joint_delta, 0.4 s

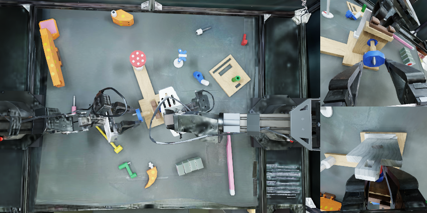R joints -1 13 15 -16 58 168, 51 -55 76, 23 7 -97, -91 -33 -24, 18. L joints -3 12 58 -13 -54 -28, 17 46 74, 13 -94 -32, -81 -29 51, 43. Camera 10 10 846, 5 -6 -100, 1 -100 6

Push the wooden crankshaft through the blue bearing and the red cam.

R499498502501495498482 L506505489508510499457
